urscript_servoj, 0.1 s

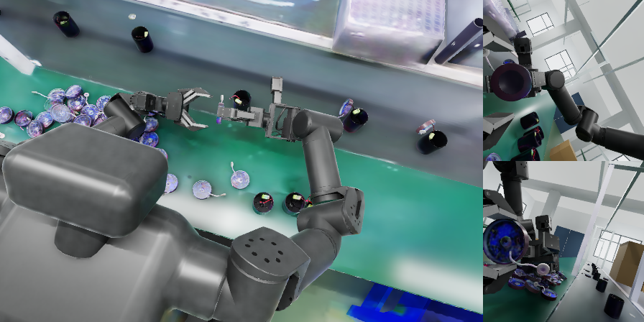R joints -38 -30 41 -74 -72 63 64, 388 -18 163, -22 97 7, 31 14 -94, 60. L joints -14 28 -36 -76 22 -46 -53, 380 19 165, 10 -98 16, -89 -16 -43, 81. Camera 54 -190 921, 28 9 -96, 34 -94 1
servoj([-0.6583, -0.5230, 0.7234, -1.2879, -1.2524, 1.0998, 1.1177]) # right
rq_move(111) # right
servoj([-0.2525, 0.4862, -0.6252, -1.3200, 0.3782, -0.8106, -0.9279]) # left
rq_move(61) # left

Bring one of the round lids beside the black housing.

rq_move(208) # right
servoj([-0.2605, 0.4686, -0.6314, -1.3143, 0.3583, -0.8003, -0.9153]) # left
rq_move(63) # left
